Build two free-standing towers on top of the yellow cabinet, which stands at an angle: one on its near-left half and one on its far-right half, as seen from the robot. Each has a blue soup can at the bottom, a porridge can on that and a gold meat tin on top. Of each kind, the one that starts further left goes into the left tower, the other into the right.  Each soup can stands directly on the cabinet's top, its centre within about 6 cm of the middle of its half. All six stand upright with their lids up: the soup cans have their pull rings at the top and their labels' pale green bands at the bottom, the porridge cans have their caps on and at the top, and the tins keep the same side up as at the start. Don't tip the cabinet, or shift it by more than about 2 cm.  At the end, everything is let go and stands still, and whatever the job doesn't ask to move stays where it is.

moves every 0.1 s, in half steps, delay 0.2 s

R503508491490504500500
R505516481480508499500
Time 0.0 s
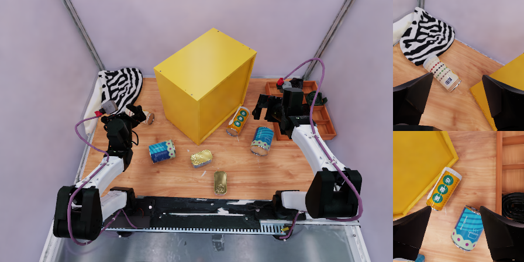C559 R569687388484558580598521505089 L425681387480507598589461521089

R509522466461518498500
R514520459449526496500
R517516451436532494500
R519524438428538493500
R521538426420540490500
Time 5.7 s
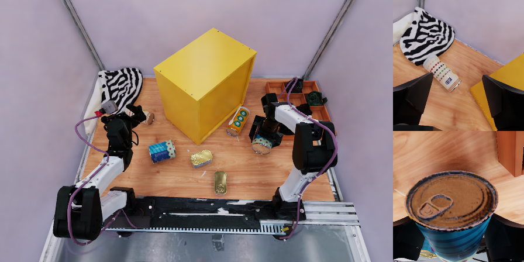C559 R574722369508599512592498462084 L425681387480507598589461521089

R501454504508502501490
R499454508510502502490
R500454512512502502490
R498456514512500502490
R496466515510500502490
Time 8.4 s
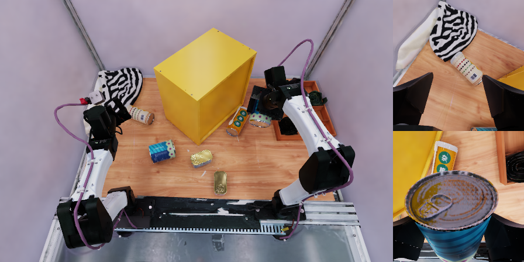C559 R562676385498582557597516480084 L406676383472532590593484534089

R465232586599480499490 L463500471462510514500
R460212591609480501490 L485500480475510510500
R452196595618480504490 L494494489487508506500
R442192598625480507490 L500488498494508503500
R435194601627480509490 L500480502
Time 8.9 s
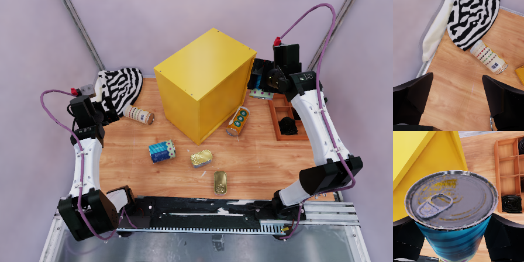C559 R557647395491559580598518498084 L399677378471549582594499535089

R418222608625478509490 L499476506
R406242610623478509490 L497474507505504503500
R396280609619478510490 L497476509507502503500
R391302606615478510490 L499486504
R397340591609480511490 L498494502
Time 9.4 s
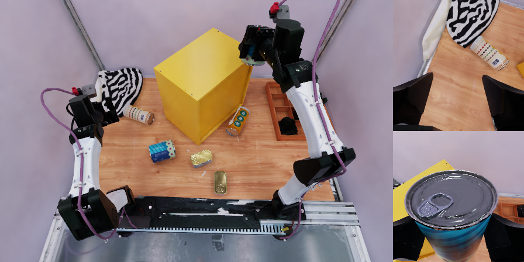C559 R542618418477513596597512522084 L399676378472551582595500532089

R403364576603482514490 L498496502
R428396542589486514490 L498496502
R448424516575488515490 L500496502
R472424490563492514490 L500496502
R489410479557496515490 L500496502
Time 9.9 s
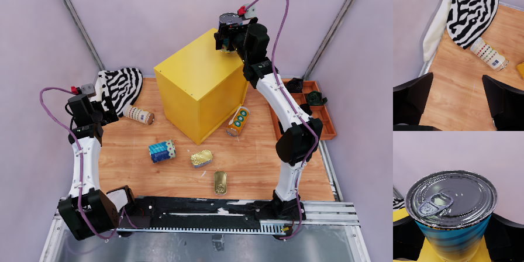C559 R525625438466492594594504534084 L399676378473550582595500532089

R498396474555498518490 L500496502
R500408474547498515490 L500496502
R497444480532498509490 L500496502
R492480489515498506490 L500496502
R491514495502498500490
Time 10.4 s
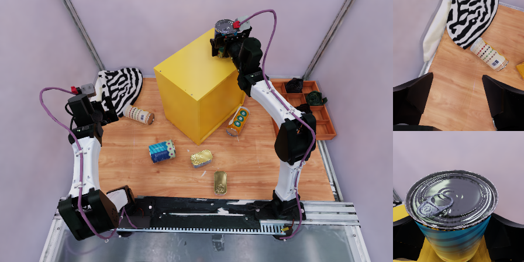C559 R522630440464482592593501537084 L399676378473550582595500532089

R488550502489498496490
R488554502487498494514
R488560504485498492505
R486558504485498492500
R488544502489498496500
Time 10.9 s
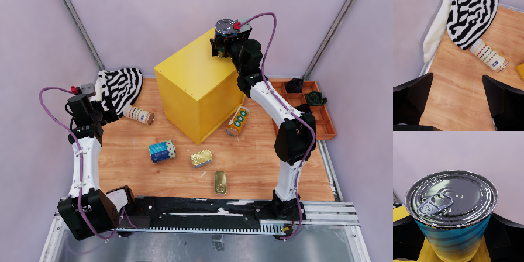C559 R522631440464480591593501537086 L399675378472550582595500532089

R494532487493498497500
R500524474495498497500
R508520450
R517490429
R526490409500498498500
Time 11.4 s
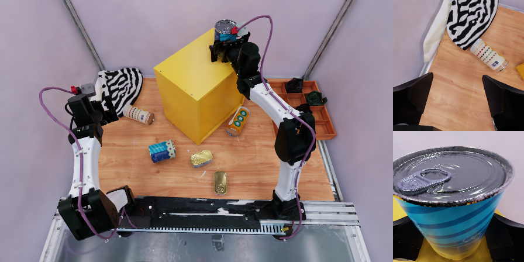C559 R522637439464487592593500537087 L399675378472550582595500532089

R527486399499498496500
R519476376498490486500
R510466355496484476500
R490466334494474464500
R474478320493466455500
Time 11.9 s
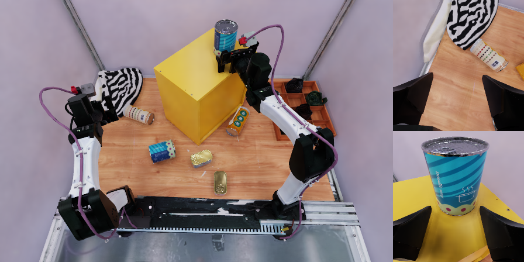C559 R529635419462491592592497538087 L399675378472550582595500532089

R444510324487460443500
R422544336480456434500
R387574362475456429500
R370580381474456425500
R364580396478458426500
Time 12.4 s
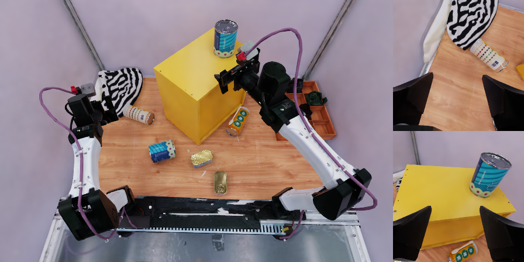C559 R517627385439506579576476560087 L399675378472550582595500532089

R366586409480462426500
R375606422482464424500
R379616426482464424500
R393632434484464426500
R402642440483464428500
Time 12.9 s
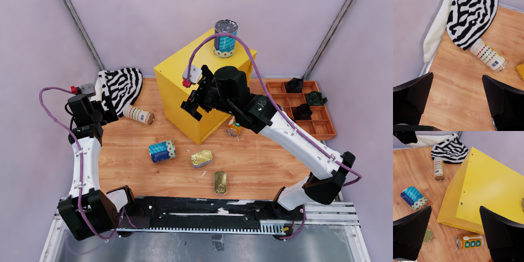C559 R489635366426536557543461581087 L399675378472549582595500532089

R420656452483466430500
R431660460482466434500
R444664466480466438500
R449664470479466443500
R451662471480466448500
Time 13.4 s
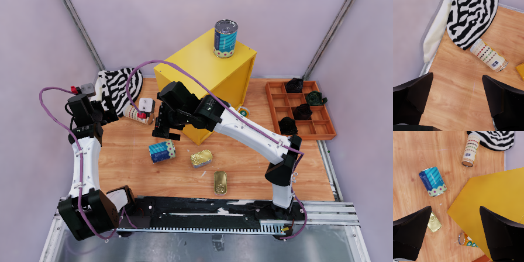C559 R467663356438572533504461592087 L399675378472549582595500532089

R451664471481466454500
R459660472484468460500
R466652477485470466500
R479620481488478476500
R488588486492484485500
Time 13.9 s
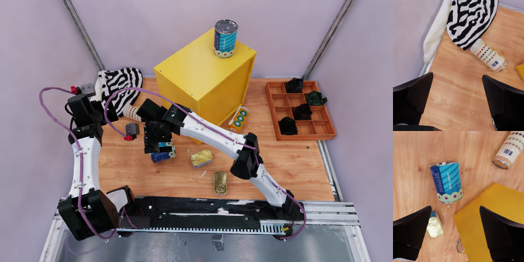C559 R458690355454587516481472594087 L399675378472549582595500532089

R498550486495490493500
R498526488497492496500
R496514490498494498500
R493500491
R493500491
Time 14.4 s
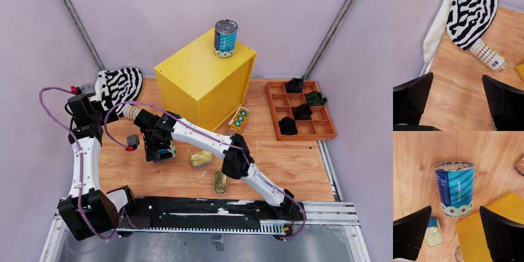C559 R457704354462592510473479594087 L399675378472549582595500532089

R493500491
R493500493
R495500493
R495502495
R497504496
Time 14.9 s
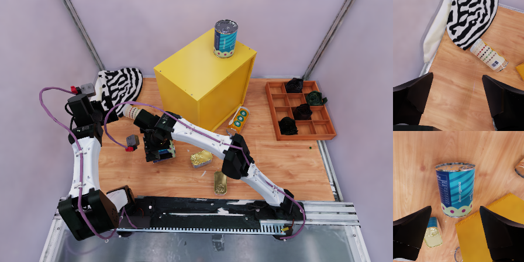C559 R456704353461592509472479594087 L399675378472549582595500532089

R500504498
hold
R500504502
R500504502
R500504502
R500504502
R500504502
R500504502
R502504502
R502504502
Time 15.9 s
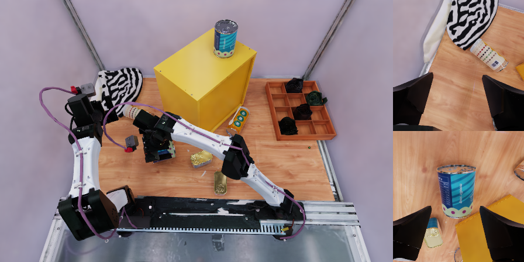C559 R456704352461592509471479593088 L399675378472549582595500532089

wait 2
R499516506
R498530510502500502500
R498552514
R503570520502498500500
R499556522
R488538524505498507500
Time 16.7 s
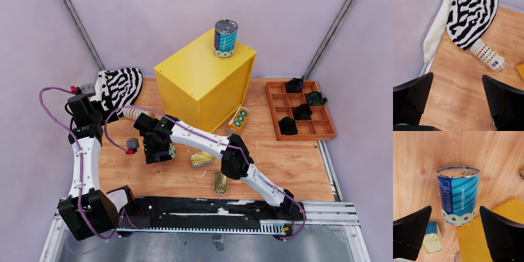C559 R457714352464593507470481593088 L399675378472549582595500532089

R495546517
R500554514
R504564514
R508572513
R511558508495500495500
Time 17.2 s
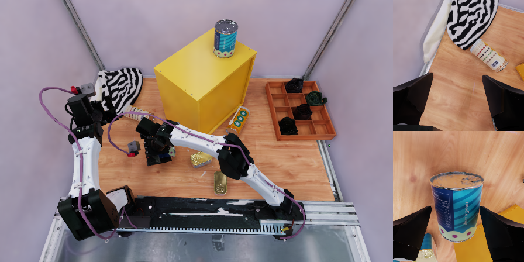C559 R453719356459591510470476592088 L399675378472549582595500532089

R513540504495502495500
R512524502493502497500
R514516500493502497500
R514516500493502497500
R514516500495502497500
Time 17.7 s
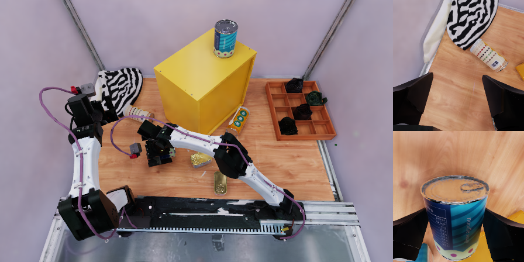C559 R453725357460591510469476592088 L399675378472549582595500532089

R514516500495502497500
R512512498
R510506496497502496479
R505502495497500496479
R507502493497500496483
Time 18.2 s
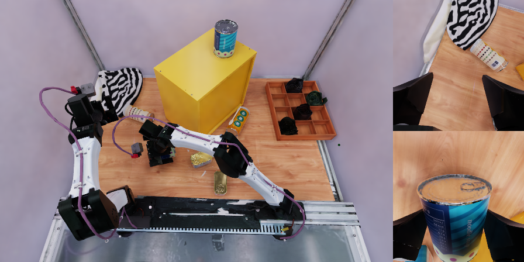C559 R454726357460591509469477592087 L399675378472549582595500532089

R509502493497500496483
R498464498500500502483
R488426504505500509490
R494414501503500506490
R496402501503500504490
R487396506505500507490
R478396512508500513490
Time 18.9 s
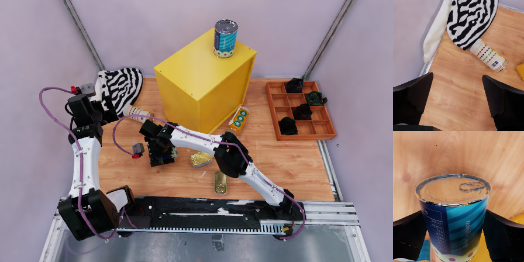C559 R457726356464593506469482593085 L399675378472549582595500532089

R474410514511500517490
R474424514511500517490
R472434516513500516490
R469434519513500518490
R463430522514500522490
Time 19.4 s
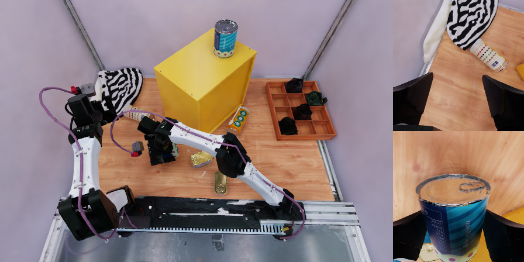C559 R459721354469595503468486594085 L399675378472549582595500532089

R461428522516500522490
R463430522516500522490
R471442519513500518490
R482458515510500513490
R491468509507500509490
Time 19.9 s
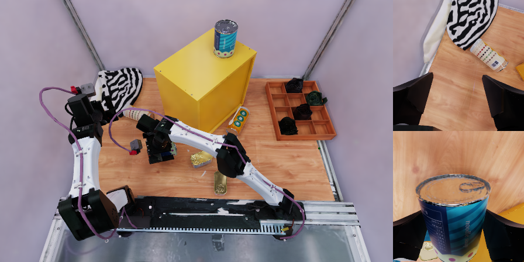C559 R457717356465594505469483594085 L399675378472549582595500532089

R493468507507500507490
R493470507505500507490
R497472505505500505490
R498478502
R498486500
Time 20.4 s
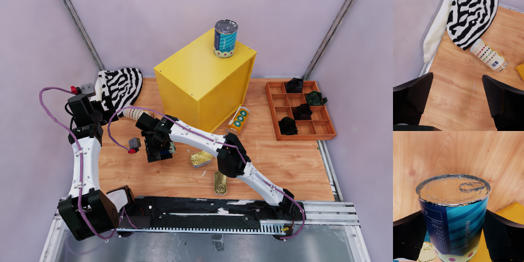C559 R455715357462592507470480593085 L399675378472549582595500532089

hold
R500508500
R502514500
R502514500
R502514500
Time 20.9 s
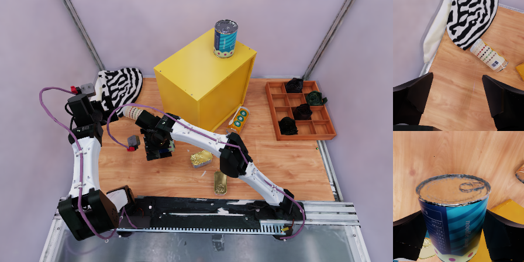C559 R455711357460591509470478593085 L399675378472549582595500532089

R502512498
R502514498
R502512500
R502512500
R500498500498500500490
R496486499496502503490
R484434504499506518490
R473386510503512534490
R468340513506518552490
R466290517508522566490
R465246522513524581490
R464224526514524591490
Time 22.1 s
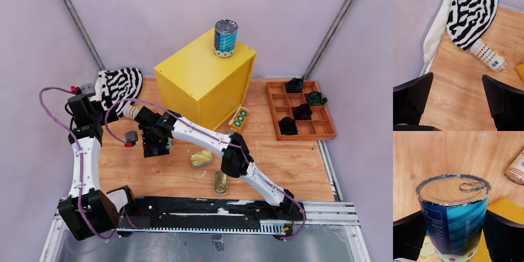C559 R452702358453587513477474594085 L399675378472549582595500532089

R470230527514524593490
R474246526514524593490
R480258529512522593490
R487260532515522595490
R505252544516522601490 L517506491496498499500
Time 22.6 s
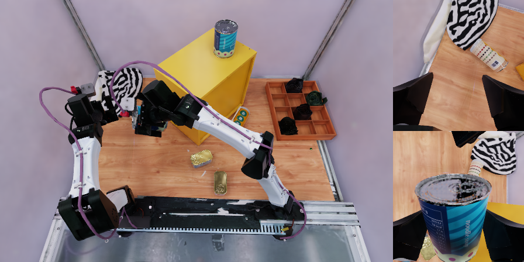C559 R450658361423557529506461592085 L399675378472549582595500532089

R522234553521522606490 L534510483493498497500
R553232571523524610490 L578518468490500498500
R576230585528524613490 L612526454487502496500
R598262598527526611490 L636538440483502497500
R610292606529524607490 L637556430477498495500
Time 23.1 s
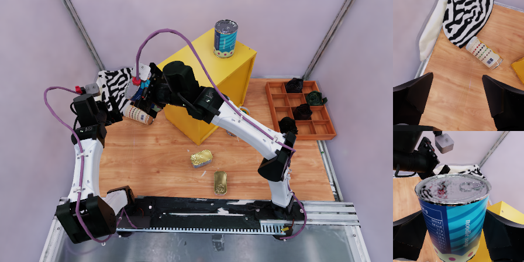C559 R455625371412515544538468587085 L410673376476549584596500528089

R612342606528520599490 L625572422473494496500
R607378601529518593490 L615578419471492498500
R601426588525514581490 L608576416476490502500
R597456574524510573490 L607574419478490503500
R576482545521506557490 L609570418483492507500
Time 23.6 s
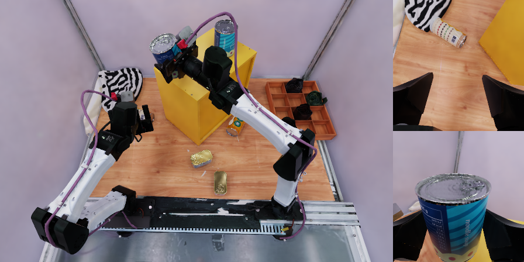C559 R473613395424481562564484575085 L440677366489555583599496515089

R558496523522502547490 L611560418487492506500
R536482496524498537490 L615546417495494507500
R522466482525496532490 L617536417501494504500
R512452476527496530490 L614538415505494505500
R511466478524496525490 L610540416507494507500
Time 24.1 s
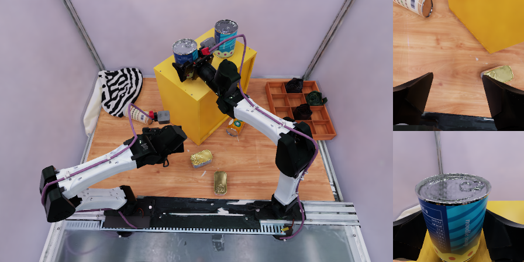C559 R485628408433472569572498569085 L470687349498564576600498505089

R502496488512496514490 L608542416511494508500
R495528497501496504490 L609542418513496508500
R489560506491496495490 L609544418515498508500
R484592513482496489490 L609544418517500507500
R482596513480496487514 L600548426517500507500
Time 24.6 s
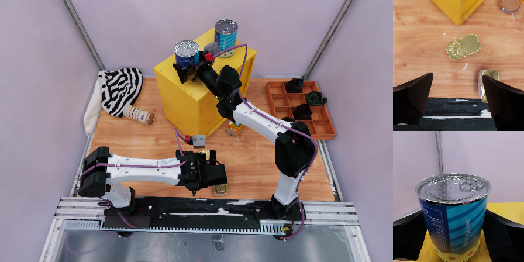C559 R486628407435465567572499569085 L500696329503565576600497499089

R480602513477496485500 L591556435519502507500
R480600513477496485500 L551556466518500509500
R482598513479496485500 L519554495518500511500
R494596501479496485500 L492534513516498514500
R506592487477496485500 L487514518514500510500
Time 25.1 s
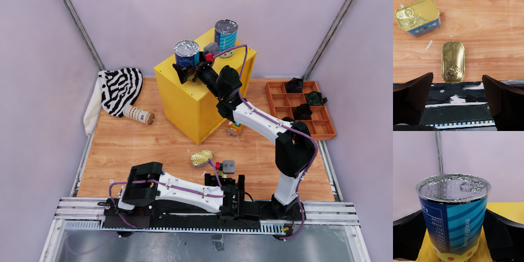C559 R486628407435465567572499569087 L524709313507562578600495495089

R524588470478496487500 L484508517514500512500
R536572456482496489500 L482506517514500512500
R545566449480496489500 L480506517514500512500
R549568448478496489500 L480506517512500512500
R574578452462504490500 L480506515512500512500
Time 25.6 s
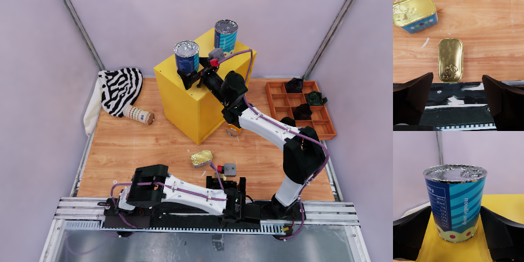C559 R492630399434467568572499569088 L525710313507561579600494496089

R595596457446510488500 L479506511508500513500
R614624462425520487500 L481506507506500511500
R625646468411530490500 L484504504503500508500
R625688481397538490500 L490502502
R622728493387542487500 L492502499
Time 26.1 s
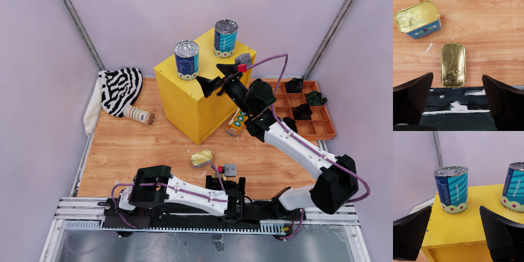C559 R513624385440473576576510564088 L523710315505557582600498495089

R611764513378546487500 L496502499
R604780520377548487500
R591780524379550489500
R584770519383550492500
R576762523388552493500
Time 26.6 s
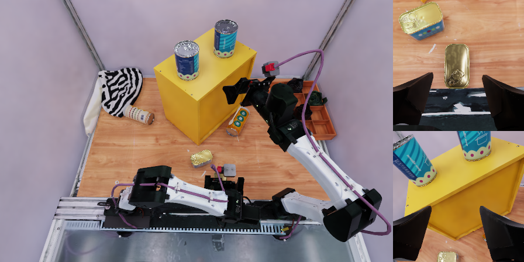C559 R534641383460509591587534536088 L522710315504557582600500495089

R574746521394554494500
R568726524402556497500
R563716525406558496500
R547708529417552497500
R533704529423548498500
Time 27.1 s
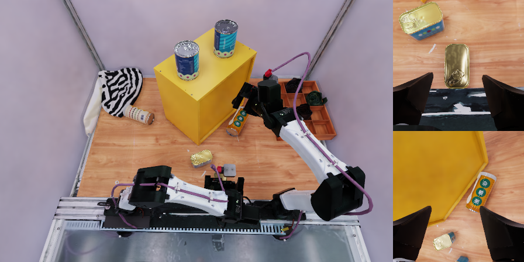C559 R547675390486556582591540489088 L522710315504557582600500495089

R520678513441534497500
R512650498455526495500
R514608486469516495500
R513580482475512494500
R513572482479508493500
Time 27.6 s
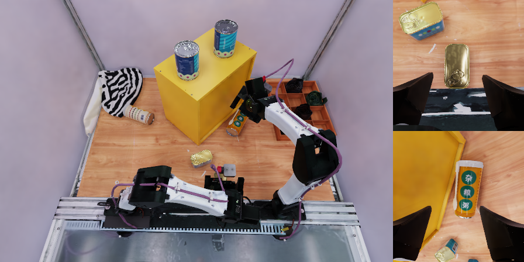C559 R549699397500578563585534459088 L522710315504557582600500495089

R513570480478508491500
R513572480478506491500
R513572480476506492500
R513568480479504493500
R511556478481502493500
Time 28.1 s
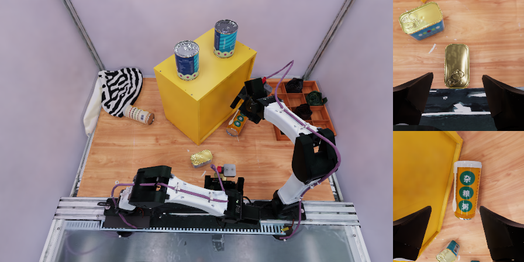C559 R550701397502578562584533456088 L522710315504557582600500495089

R509536480487502496500
R506518485491502497500
R503508491
R501504494
hold
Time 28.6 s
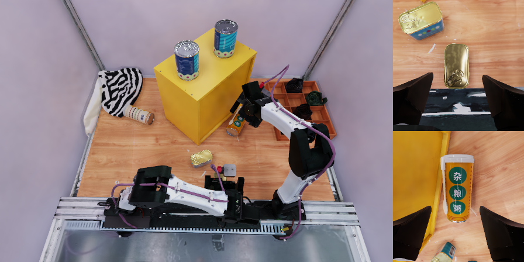C559 R551707395504583556584528453088 L522710315504557582600500495089

hold
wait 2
R495520507502500500491 L503516508
R490540512502500502491 L504534516498502498500
R482572517502502502493 L504562528
R476590526 L504582538
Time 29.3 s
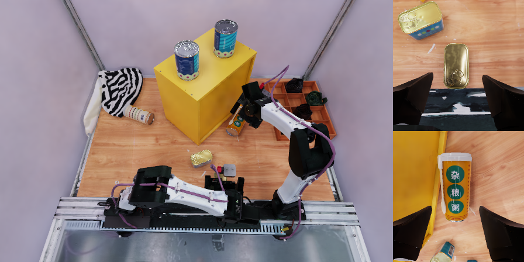C559 R551709394505584555584526452083 L522711315504557582600499495089

R472580529509500503500 L508578539
R468564529510498502500 L513574534500502500500
R484546513 L515554520
R490520512 L514540510
R492498511506498499500 L505528507501502506489
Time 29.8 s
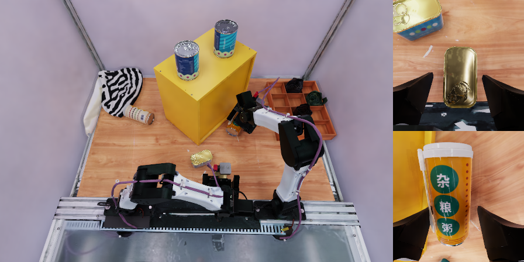C559 R549725396505585553583526450079 L521722321505558582600498496089

R494492511506498499500 L501522506501502506489
R492492511506498499500 L497522507501502508485
R494492511506498499500 L497522507501502508492
R491492509506498501494 L495520507501500508487
R493494509504498501494 L495514505501500506491
